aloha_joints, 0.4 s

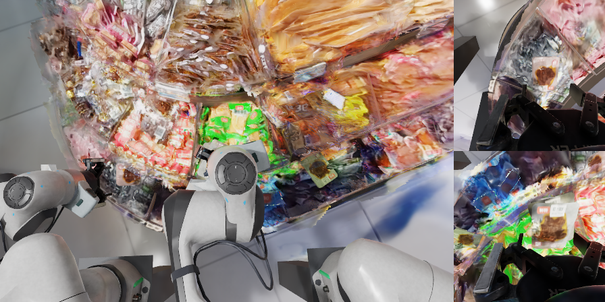R joints -28 -78 94 -153 92 121 26, 306 12 979, 31 7 -95, 43 88 20, 88. L joints -67 -63 133 -156 120 152 48, 302 366 814, 25 -23 -94, 97 0 26, 78. Camera 78 9 1852, 28 -1 -96, -4 -100 0
[-1.172, -1.099, 2.321, -2.721, 2.088, 2.648, 0.838, 0.89, -0.487, -1.361, 1.643, -2.662, 1.607, 2.114, 0.462, 1.00]

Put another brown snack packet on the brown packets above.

[-1.172, -1.099, 2.321, -2.721, 2.088, 2.648, 0.838, 0.89, -0.525, -1.362, 1.671, -2.626, 1.622, 2.120, 0.465, 1.00]
